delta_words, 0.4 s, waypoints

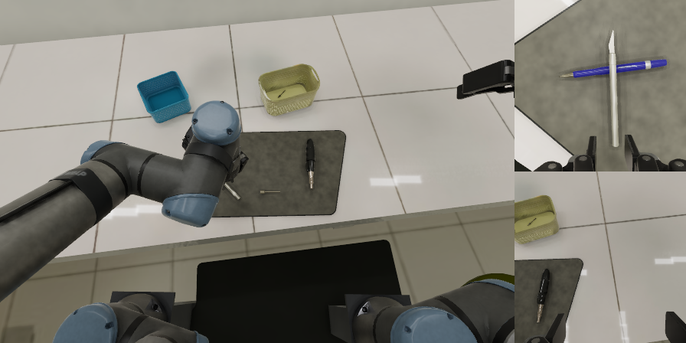R 363 329 294, 0 89 46, 100 0 0, 87. L -90 645 275, -7 99 9, 74 -1 67, 29. Camera 748, -1 90 43, 100 1 0

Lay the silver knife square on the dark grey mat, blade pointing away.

L right 17 down 47 near 3 tipnear 1 ccw 3 tipright 1 close 1
